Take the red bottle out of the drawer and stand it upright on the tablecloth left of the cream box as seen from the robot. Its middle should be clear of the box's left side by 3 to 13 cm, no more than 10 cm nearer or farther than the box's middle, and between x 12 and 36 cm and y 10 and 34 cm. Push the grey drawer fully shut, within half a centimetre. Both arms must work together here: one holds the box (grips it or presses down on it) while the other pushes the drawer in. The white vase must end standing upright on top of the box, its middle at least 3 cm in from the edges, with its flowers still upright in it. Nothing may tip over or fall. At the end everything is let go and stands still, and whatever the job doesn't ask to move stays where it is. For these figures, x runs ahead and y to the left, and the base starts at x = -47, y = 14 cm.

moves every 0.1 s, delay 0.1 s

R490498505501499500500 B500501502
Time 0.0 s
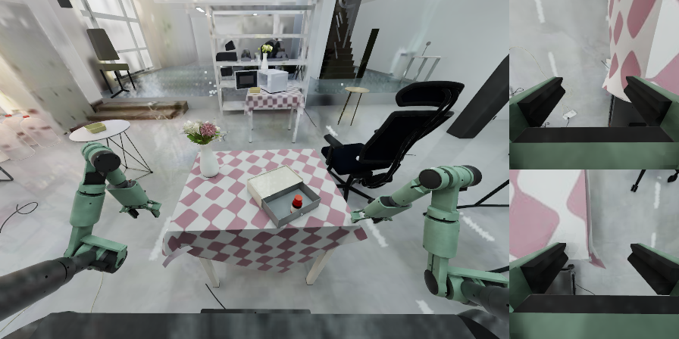C540 R613656348499596526600501498075e631637288 L387651351502600504600498503076e370628305 E500539

R482492514503498499500
R467484516504495500500
R456478516506492500500
R450473512507490500500e480490530
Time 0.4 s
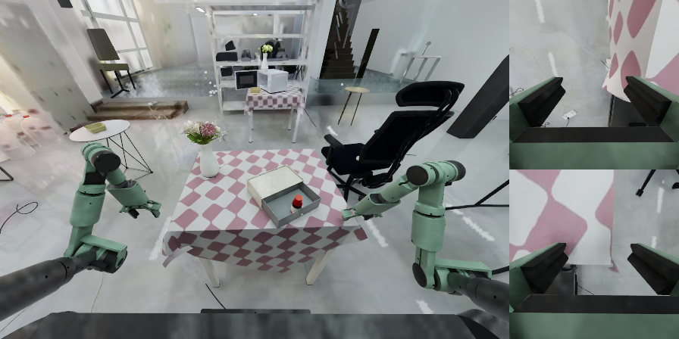C540 R599652352497596529600501508075e624636295 L387651351502600504600498503076e370628305 E500539

R448470508508489500500e480487531
R449468505508488501500
R449467502508488502500
R449467499508488502500
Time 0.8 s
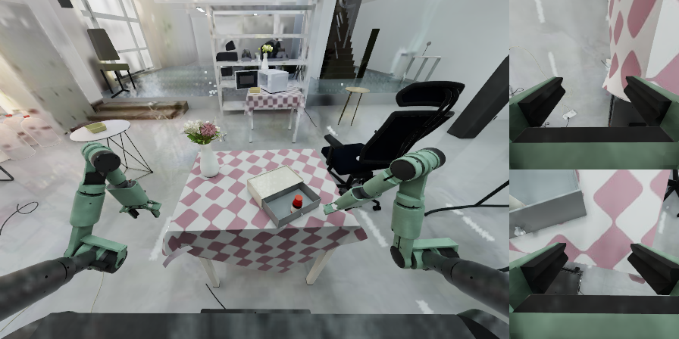C540 R577640352489593536597501526075e612631306 L387651351502600504600498503076e370628305 E500539

R449467498508487502500
R452468497507488502500e474480526
R455469496507489502500e477478525
R468475499506491502500
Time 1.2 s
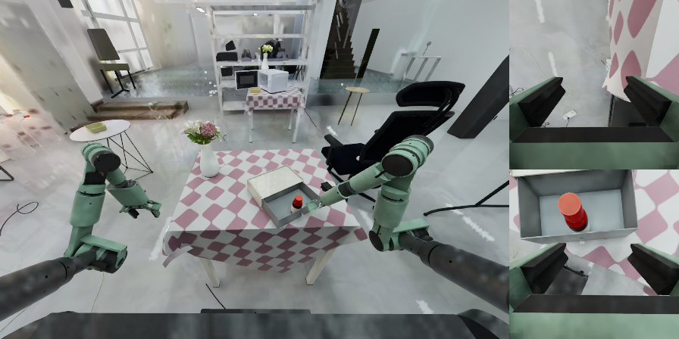C540 R555628349480589541590500544075e600625315 L387651351502600504600498503076e370628305 E500539

R478482500504495502500
R490490501503499501500
R498495503e504496505
R501496504e506497504
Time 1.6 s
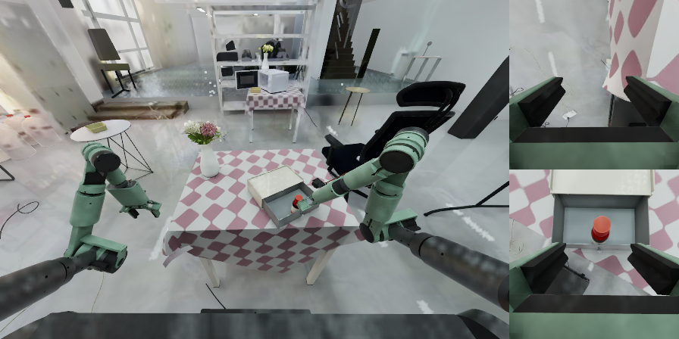C540 R550625348476588541587500549075e595622318 L387651351502600504600498503076e370628305 E500539

R502496504
R501497503
R501496503
R501498502
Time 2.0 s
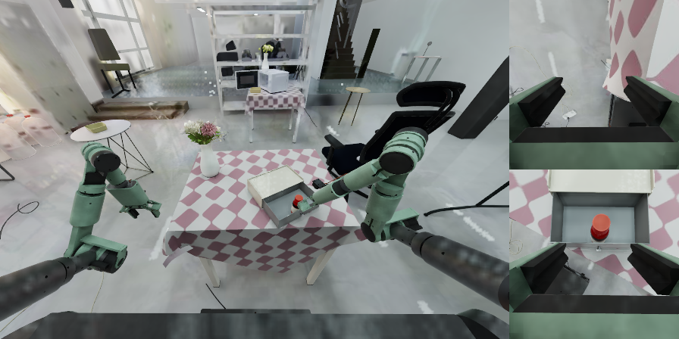C540 R550624348477588542587500549075e596621319 L387651351502600504600498503076e370628305 E500539

R500499502
hold
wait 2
R498507507
R495514515
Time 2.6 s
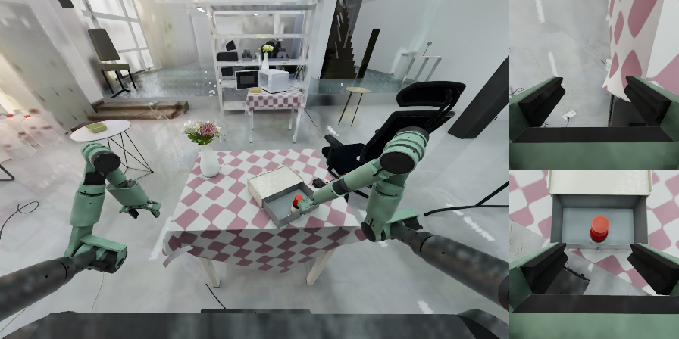C540 R549624350476587544587500549075e598622318 L387651351502600504600498503076e370628305 E500539

R494521518
R493526520e520512488
R494527516e519511488
R495525513
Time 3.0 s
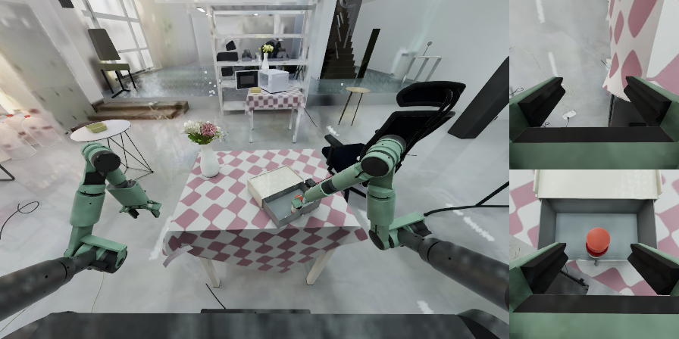C540 R546634358476587543588500548075e603626314 L387651351502600504600498503076e370628305 E500539

R495519509499500500493
R497514506499500500493
R499507503500500500473
R500501501500500500479
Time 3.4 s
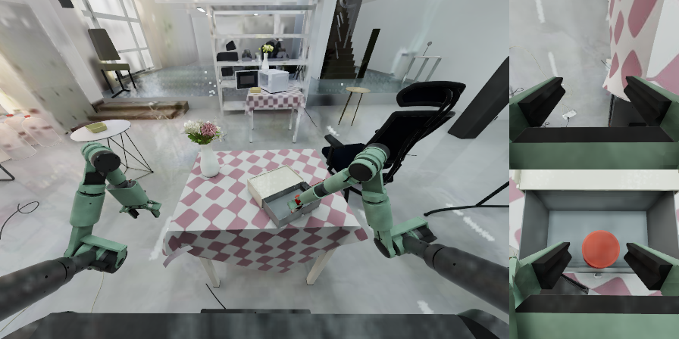C540 R545640361476587542588501548059e606629311 L387651351502600504600498503076e370628305 E500539

R500500500500500500467
R500500500500500500483
R500500500500500500460
R500499500500500500462
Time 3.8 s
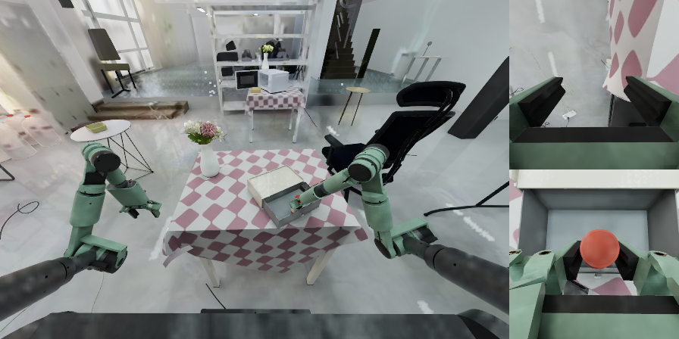C540 R545640361476587543588501548038e605629311 L387651351502600504600498503076e370628305 E500539

R499487501500500500462
R498475503500500500462
R497462505
R496453506
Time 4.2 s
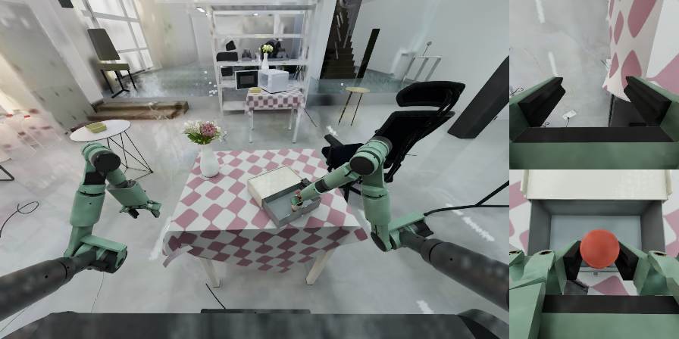C540 R545631362477588542588500548038e602623317 L387651351502600504600498503076e370628305 E500539

R496460506
R497470505
R499485502
R499496500
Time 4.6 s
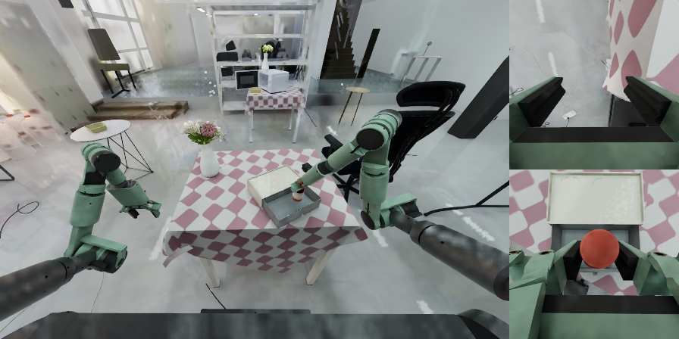C540 R543618364476587543588500548038e596614326 L387651351502600504600498503076e370628305 E500539

hold
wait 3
R487500503500499500490
R475500506500498500490
R458500509500496500490
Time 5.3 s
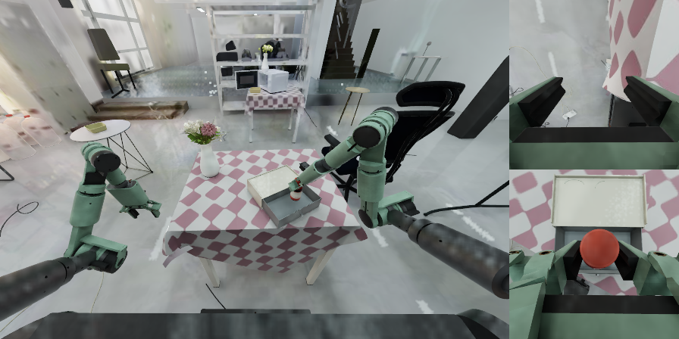C540 R538619365476587542587500550038e591612326 L387651351502600504600498503076e370628305 E500539

R444500512500495500490
R438499512501495500490
R437499513501495500490
R437499513500494500490e457489493
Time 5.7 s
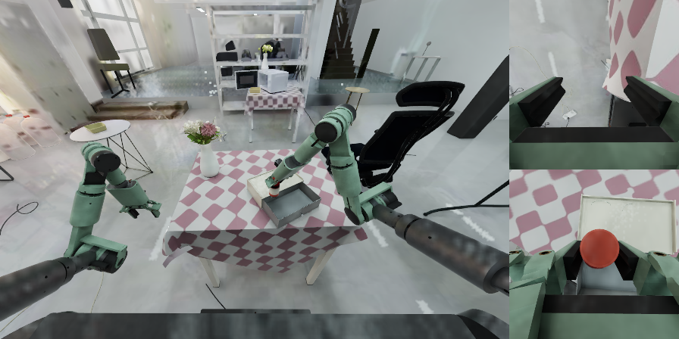C540 R513619371473587540583500556038e577608326 L387651351502600504600498503076e370628305 E500539

R438500513500494500490e457487492
R437502511500495501490
R440503513500495500490
R450513510500496500490
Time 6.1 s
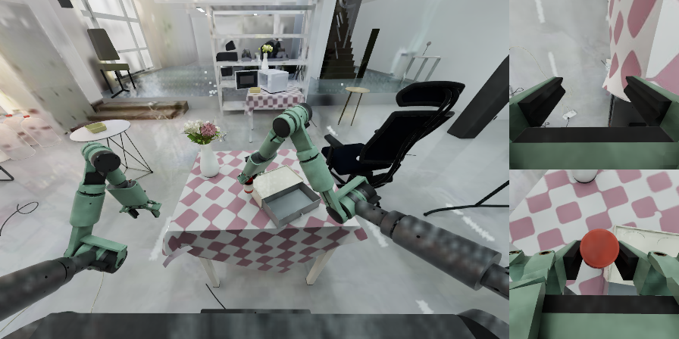C540 R486620377469587538578501562038e562603323 L387651351502600504600498503076e370628305 E500539

R459521507500497500490
R477532504
R491540500
R498534500
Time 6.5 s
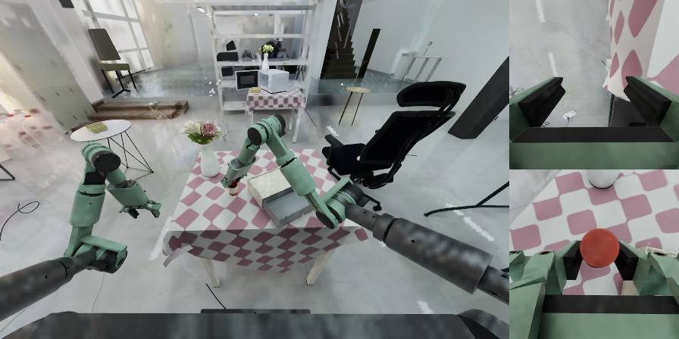C540 R474632379468587537576501565038e556604319 L387651350502600504600498503076e370628305 E500539

R501525500
R501518500
R500512500
R500506500e506503501
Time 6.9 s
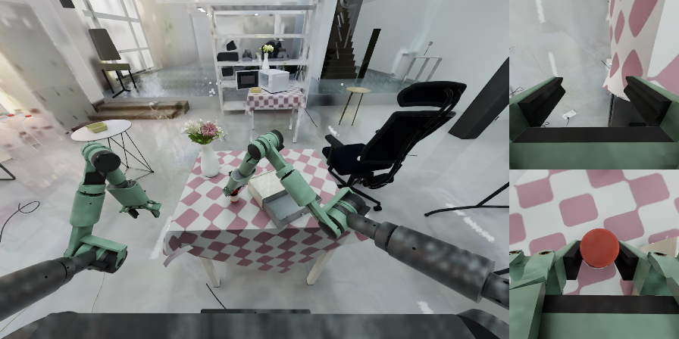C540 R475642378468588536577501564038e558609316 L387651351502600504600498503076e370628305 E500539

Re505501503
hold
hold
hold
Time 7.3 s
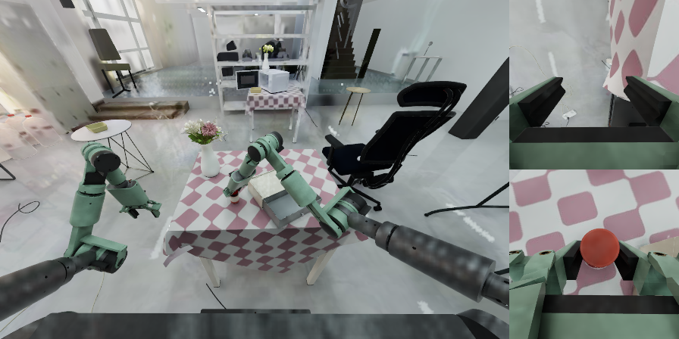C540 R475642379469588537577500564038e558609316 L387651351502600504600498503076e371628306 E500539

R500500500500499500538 L511495504502502500500
R500500500500499500538 L522489508504503500500
R500501500500500500534 L536482513507505500500
R500501500500500500515 L547477517509507500500e518488521
R504490495 L553474519510508499500e518485523
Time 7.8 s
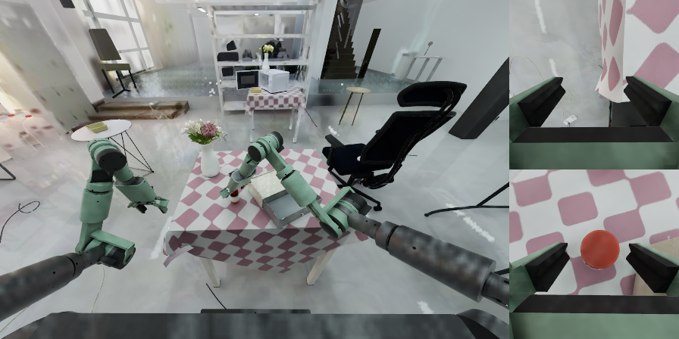C540 R475642379468587537576501565074e559609317 L401644356502599513600498496076e378626311 E500539

R508479491 L554474519510509499500
R511471488 L555475520511508499500
R514467485 L556476520511508499500
R526476488502496502500 L556477519510508498493e522484518
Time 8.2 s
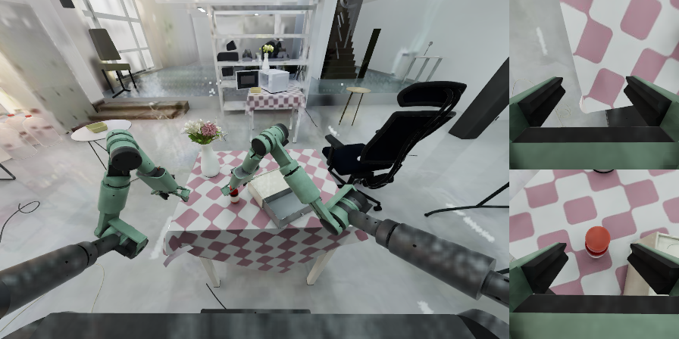C540 R480631373468587537576500565074e561609319 L425633364506596528598498482076e389619320 E500539

R536486492503493503500 L557478520510508498493e519483516
R549491493503492503500 L557481520511509498490
R557489491504490504500 L558483520511509497495
R560489491504490504500 L558485520510509497491
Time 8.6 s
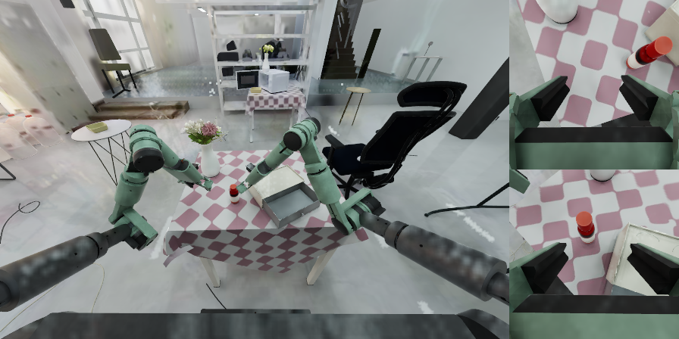C540 R499623370458583537566500575074e575614320 L450625373515590541595498470066e398614325 E500539

R560489491503490504500 L559487520510508496493
R560491490503489505500 L559491520511508496486
R561493490503490505500 L559494520511509496491
R561499487502491505490 L560498520510509495482
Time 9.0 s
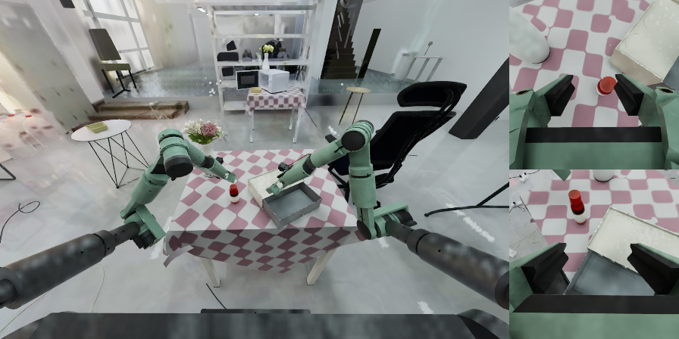C540 R524618365446578533553501585074e598622318 L476621382526581553591498458049e406612326 E500539

R559502484502490505490 L560502520510509495488
R556513480502491504473 L559506519510509495479
R552522477502493503481e546525457 L559508519509508494487
R543534473500495503461e539528445 L559509520509508494478e508499499
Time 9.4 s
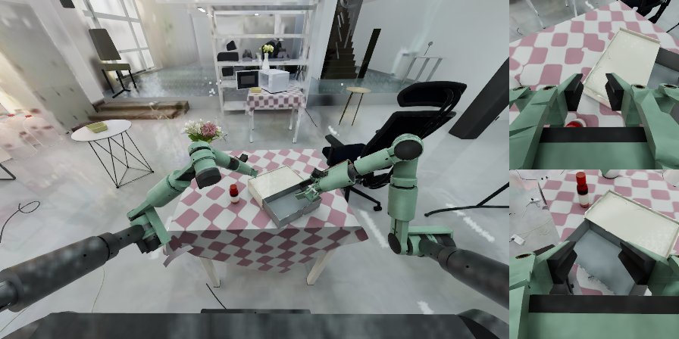C540 R548623357437573527540500592041e619630305 L502622391540569560584498446022e411613325 E500539

R535543471500497502475 L558509520509509494488e507496501
R525545479500498501474 L550510517508508495488
R517546487499499501492 L541513514506506496500
R507536495499500501492 L524519507503503497493
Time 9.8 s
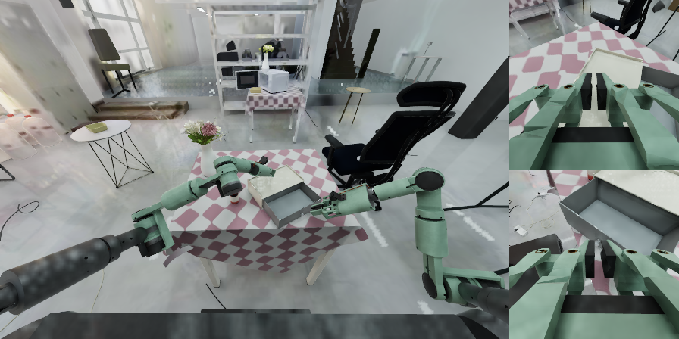C540 R560641348434571526536500593001e631639283 L525626398553558562577498436000e414613324 E500539

R501527501 L508524502e494504498
R499513502 L501521499e490501501
R499503500 L497515499
L497513497
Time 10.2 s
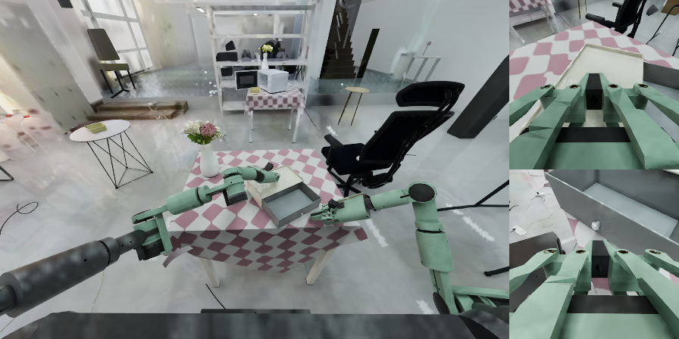C540 R560648349434570525537501593000e631642275 L527634398553557562576499436000e414615322 E500539

L496512496
L497507498
L499503500e495497503
Le496497504
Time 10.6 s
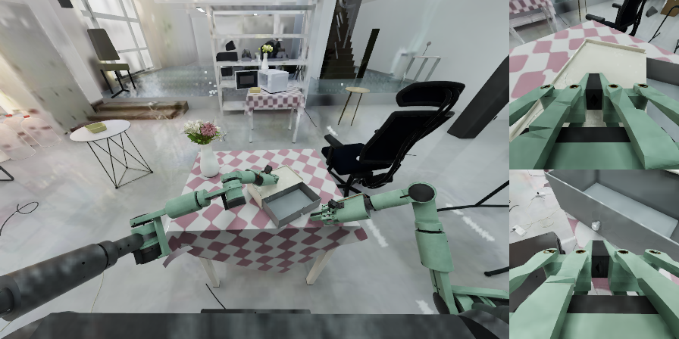C540 R560648349434570525537501593000e631642275 L526636398554556563576499435000e412616321 E500539

hold
hold
hold
R495502507 L498505498
R491504515500499500500 L496509496
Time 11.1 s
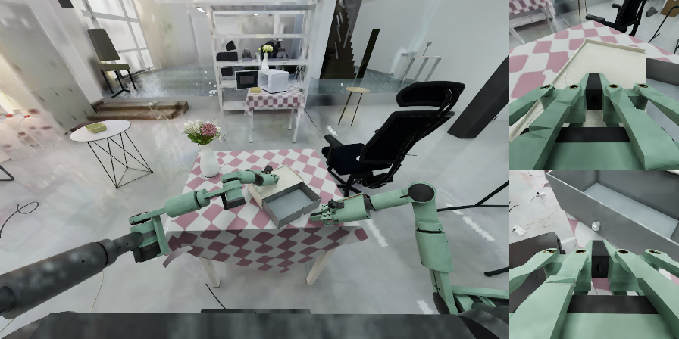C540 R559648349434571525536501593000e631642276 L526636398554556563576499435000e411616322 E500539

R489502520 L497508497
R488500521 L499505499
R486499525 L498505499e495495505
R483499530 L498504499e494494506
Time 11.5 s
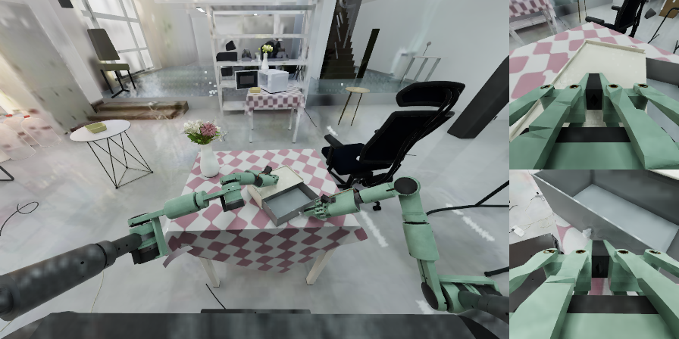C540 R554649359433571524535501594000e626640284 L526636397555555563576499435000e410616322 E500539

R482499532 L498504500
R483499531 L498505499
R483499530 L498504499
R483499530 L499504499
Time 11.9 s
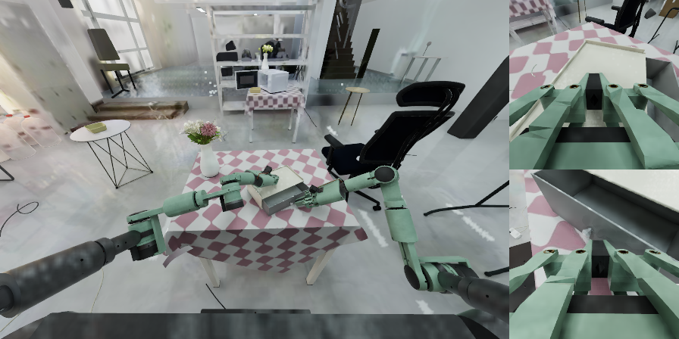C540 R546649372433571524535501593000e620638293 L526636397555555563576499435000e409615323 E500539

R488499522 L499505499
R492499514 L498505499e496496504
R494500511 L498504499e495495505
R495500510 L498504499
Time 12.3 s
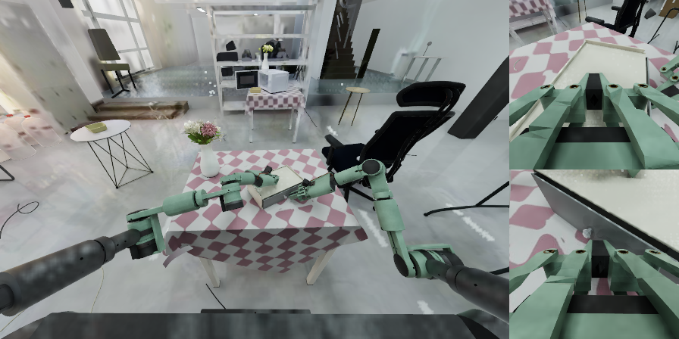C540 R542649379433570524535501594000e617635299 L526636397555555563576499435000e409614324 E500539

R497499506 L498505499
R499499502 L498505499
L499504498
L499504498
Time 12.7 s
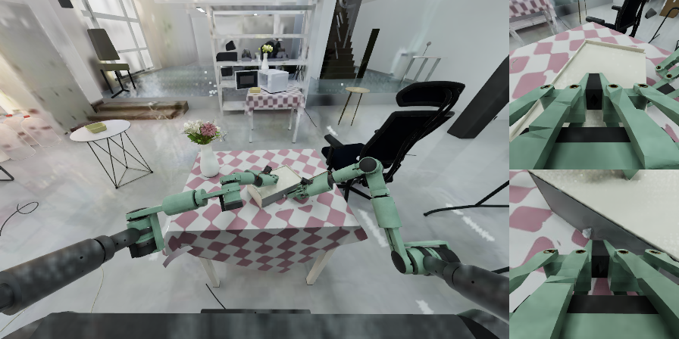C540 R541649380433571524535501594000e616635300 L526636398554555564576500435000e409613325 E500539

L499505499
L499505499
L499505498
L498505498
L498504499
L499505499
L499505498
L499504498
L498505499
R505498491 L501494501
R510496482 L504484504
R518493475 L498475504
R526491469 L492467502
R523494475 L470474503503499498500
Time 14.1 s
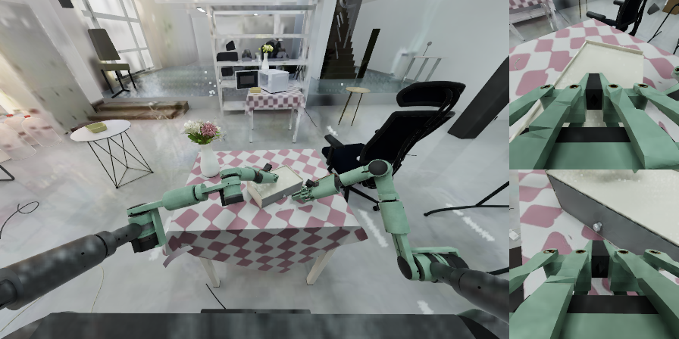C540 R548645371433570525535501593000e620636296 L524630398553558562577498436000e406611327 E500539

R517497483 L451482504504497497500
R509498492 L439487506504496498500
R502500498 L436486506504496497500
L434487506505495496519
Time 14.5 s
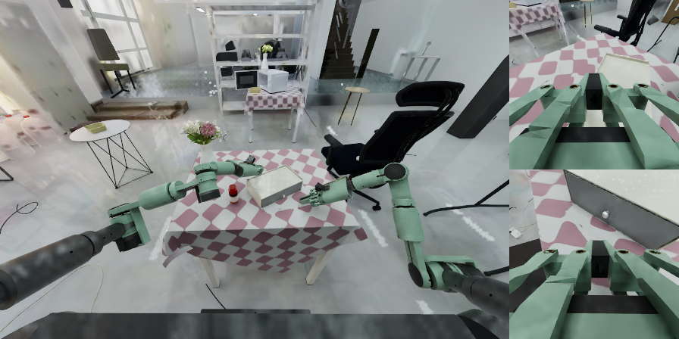C540 R552644367433570525535501594000e624637292 L501621400553551568579499439000e389613325 E500539

L434489506506495496519
L434492505507494495535
L433493505508493495523e453521459
L432495505510492495532e458525449
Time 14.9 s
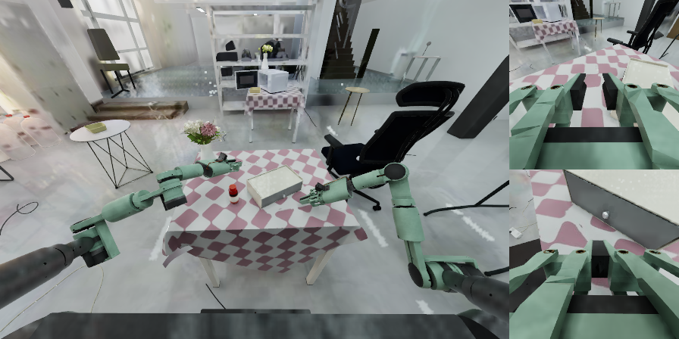C540 R552644367433570525535501594000e624637292 L472615402550538578584499446034e367619311 E500539

L433497505511490493522
L433500504512490493532
L433500504514490494522
L440502508513490495514
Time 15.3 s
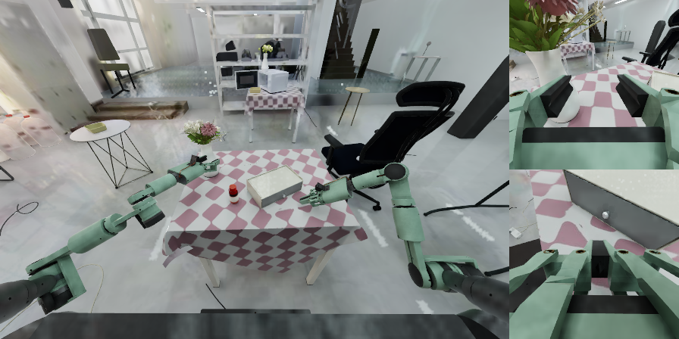C540 R552644367433570525535501594000e624637293 L443612405540516590591499459070e355630288 E500539

L449503512511491496500
L471503517507494498500
L491503520503497499500e517509499
L500500511
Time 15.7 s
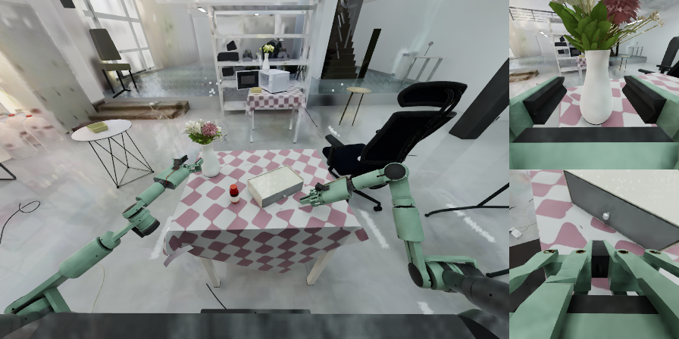C540 R552644367433570525535501594000e624637292 L429614412532505595595499468073e356637274 E500539

L500499502
hold
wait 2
L503501510
L505502519
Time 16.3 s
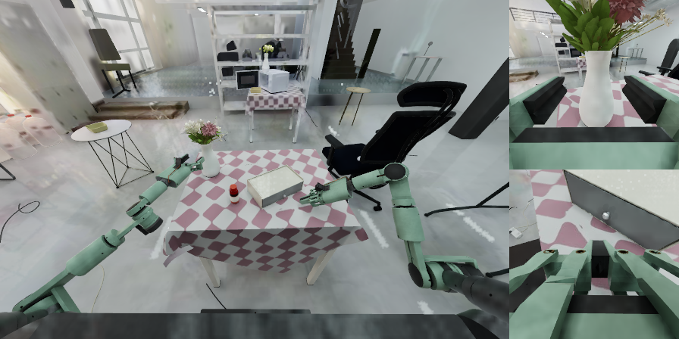C540 R552644367433570525535501594000e624637292 L430615414532504595595499468073e359637277 E500539

L508501525
L509501529
L509500527
L508499524
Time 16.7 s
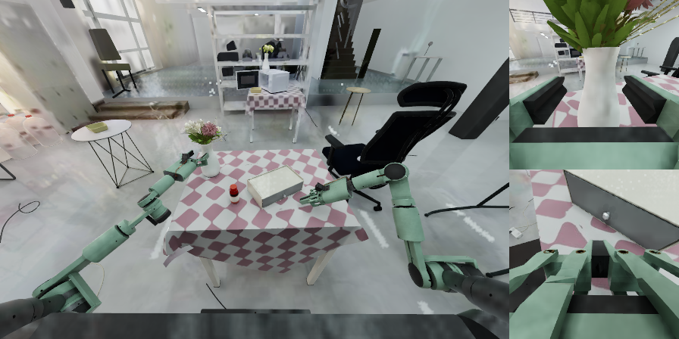C540 R552644367433570525535501594000e624637292 L433616426531504595595500469073e364637284 E500539

L507499519
L505499515
L502500507500500500485
L501499501500500500485
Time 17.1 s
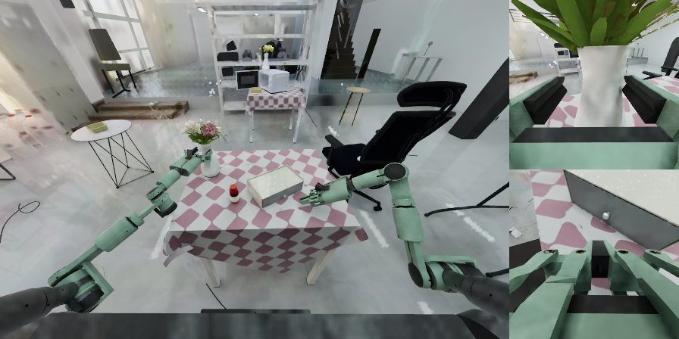C540 R552644367433570525535501594000e624637292 L435615432531504595595500469070e367636290 E500539

L500500500500500500467
L499500500500500500480
L500500499500500499460
L500500499500500499460
